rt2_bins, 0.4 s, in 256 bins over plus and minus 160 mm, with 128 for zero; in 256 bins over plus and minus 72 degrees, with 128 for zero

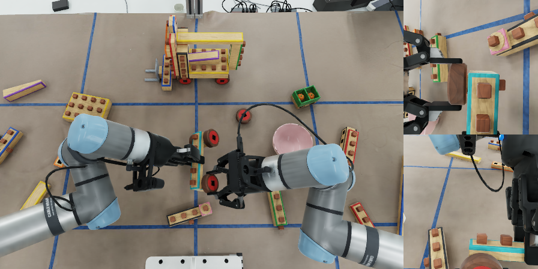R 305 -50 116, 2 71 -71, 100 1 3, 51. L 366 -11 112, -2 -70 -71, 1 71 -70, 32. Camera 186 -21 805, 35 -1 -94, -2 -100 0

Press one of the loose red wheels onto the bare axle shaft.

0 128 128 128 128 128 127 67 128 128 128 128 128 128 255
